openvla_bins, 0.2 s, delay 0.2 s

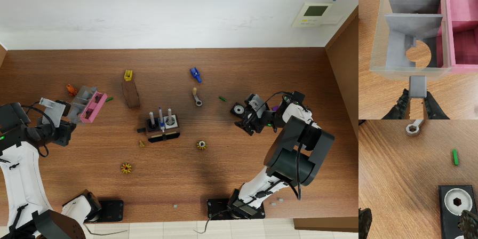R 254 -14 884, -61 -10 78, 60 -70 38, 84. L -362 19 743, 21 -21 95, 95 26 -15, 14. Camera 878, 2 -43 -90

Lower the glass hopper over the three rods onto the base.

140 127 132 125 132 126 243 145 121 119 128 139 153 0
